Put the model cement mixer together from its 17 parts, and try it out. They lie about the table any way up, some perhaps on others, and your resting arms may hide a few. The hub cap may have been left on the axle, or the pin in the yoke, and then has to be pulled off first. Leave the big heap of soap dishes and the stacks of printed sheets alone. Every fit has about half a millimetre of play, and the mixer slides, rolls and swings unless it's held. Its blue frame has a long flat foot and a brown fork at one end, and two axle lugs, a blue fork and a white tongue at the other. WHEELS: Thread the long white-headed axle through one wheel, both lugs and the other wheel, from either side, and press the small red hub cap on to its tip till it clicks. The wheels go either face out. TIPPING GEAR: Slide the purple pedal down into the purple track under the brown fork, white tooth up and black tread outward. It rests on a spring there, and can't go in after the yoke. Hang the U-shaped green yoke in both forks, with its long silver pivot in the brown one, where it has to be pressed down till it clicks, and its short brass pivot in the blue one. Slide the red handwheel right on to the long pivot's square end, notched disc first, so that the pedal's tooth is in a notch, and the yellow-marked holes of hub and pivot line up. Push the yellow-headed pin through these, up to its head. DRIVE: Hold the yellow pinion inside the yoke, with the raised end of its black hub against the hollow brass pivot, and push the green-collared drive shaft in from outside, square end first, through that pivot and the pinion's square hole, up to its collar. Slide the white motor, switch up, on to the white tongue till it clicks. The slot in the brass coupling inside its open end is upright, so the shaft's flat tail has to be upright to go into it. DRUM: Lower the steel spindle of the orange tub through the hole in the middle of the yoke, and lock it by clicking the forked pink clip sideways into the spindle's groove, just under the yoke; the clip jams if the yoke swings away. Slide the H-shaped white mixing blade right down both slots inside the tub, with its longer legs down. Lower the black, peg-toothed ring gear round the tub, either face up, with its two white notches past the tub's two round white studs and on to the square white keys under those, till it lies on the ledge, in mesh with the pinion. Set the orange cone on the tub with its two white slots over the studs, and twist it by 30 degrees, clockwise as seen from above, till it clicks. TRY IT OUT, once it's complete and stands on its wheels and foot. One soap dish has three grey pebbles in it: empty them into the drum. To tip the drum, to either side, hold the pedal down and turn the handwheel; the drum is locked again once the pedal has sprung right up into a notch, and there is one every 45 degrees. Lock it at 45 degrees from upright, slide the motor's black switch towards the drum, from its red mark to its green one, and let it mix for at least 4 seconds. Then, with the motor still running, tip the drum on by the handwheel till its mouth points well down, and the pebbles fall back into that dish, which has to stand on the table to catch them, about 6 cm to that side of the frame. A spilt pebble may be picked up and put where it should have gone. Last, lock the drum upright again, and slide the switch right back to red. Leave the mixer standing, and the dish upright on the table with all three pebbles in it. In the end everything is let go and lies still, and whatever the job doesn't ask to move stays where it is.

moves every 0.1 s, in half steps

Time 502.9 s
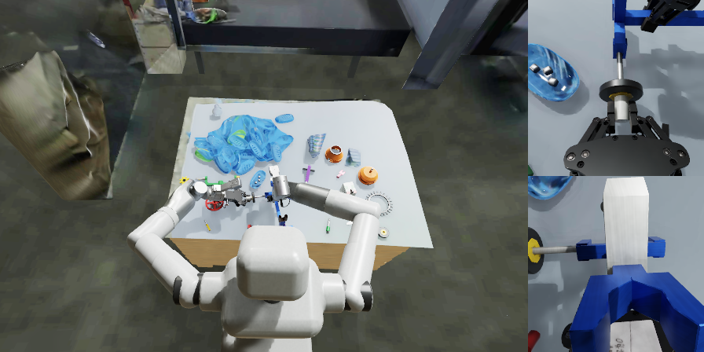C560 R512806391496596527599500516014e584727337 L480810396584553514517499401016e395739322

L504500501
L503502500
hold
L506502500500500497490
L509502503
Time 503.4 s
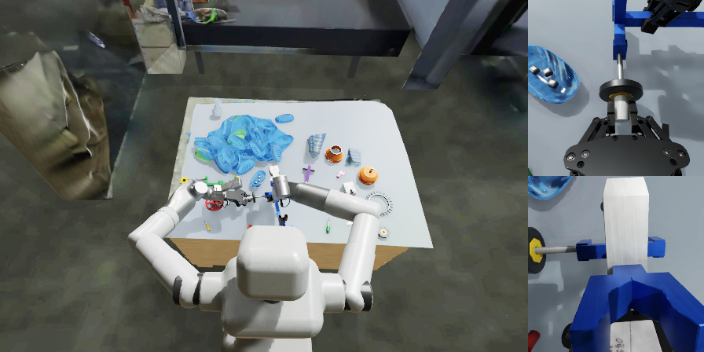C560 R512806391496596527599500516014e584727337 L481810396584552514516500401016e395739322

L513502501
L516500501
L517500502
L517500502
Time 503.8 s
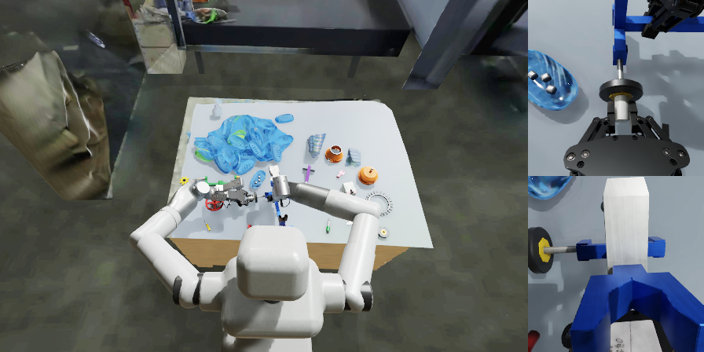C560 R512806391496596527599500516014e584727337 L483811396584552514517499401016e396740323

L513500501
L516500504
L520498502
L517498502
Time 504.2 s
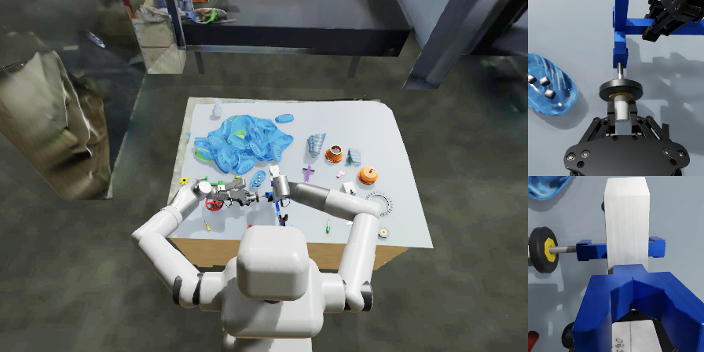C560 R513806391496596527599500516014e584727337 L485811396584552514517499401016e397740324

L510498501
L506498500
L504498501
hold
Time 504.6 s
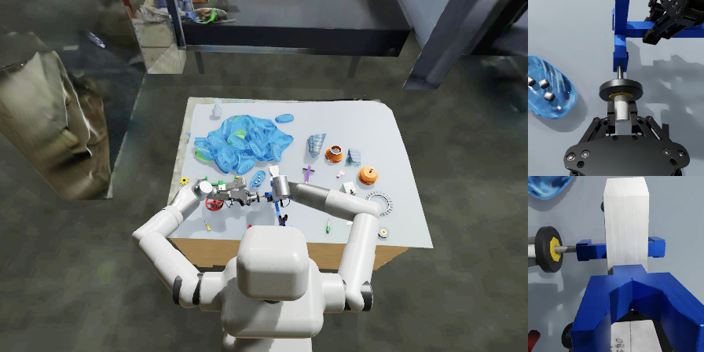C560 R512806391496596527599500517014e584727337 L485811396584552514517499401016e397740324

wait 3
L513498501
L521498504
L517498502
L514498502
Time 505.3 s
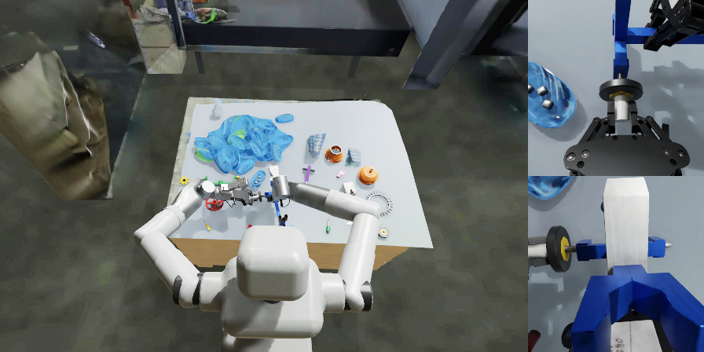C560 R512806391496596527599500516014e584727337 L488811397584552514517499401016e399741325

L514498502
L519498504
L517498502
L517498502
